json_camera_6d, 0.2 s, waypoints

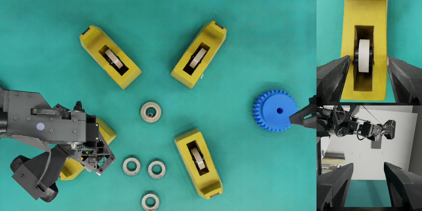R 241 26 487, -96 24 -13, 14 5 -99, 36. L -163 83 643, -20 23 95, -73 -69 2, 42. Camera 722, 0 -2 -100
{"right": {"position": [0.241, 0.026, 0.487], "rotation": [0.226, 0.970, 0.084, 0.144, 0.052, -0.988], "gripper": 0.036}, "left": {"position": [-0.163, 0.083, 0.643], "rotation": [-0.656, 0.689, -0.307, -0.728, -0.686, 0.016], "gripper": 0.042}}

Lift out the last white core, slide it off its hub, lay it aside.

{"right": {"position": [0.238, 0.023, 0.489], "rotation": [0.218, 0.974, 0.065, 0.130, 0.037, -0.991], "gripper": 0.037}, "left": {"position": [-0.161, 0.083, 0.641], "rotation": [-0.656, 0.692, -0.302, -0.730, -0.683, 0.021], "gripper": 0.042}}
